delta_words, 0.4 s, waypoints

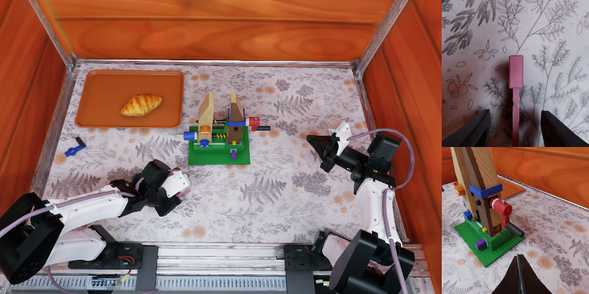R 271 745 432, -72 24 65, 67 1 74, 0. L -117 937 327, 42 87 28, 55 0 -84, 40. Camera 957, 2 88 48, 100 -3 0

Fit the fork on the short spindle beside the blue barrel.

R right 0 tipaway 0 L down 1 tipaway 0 close 5
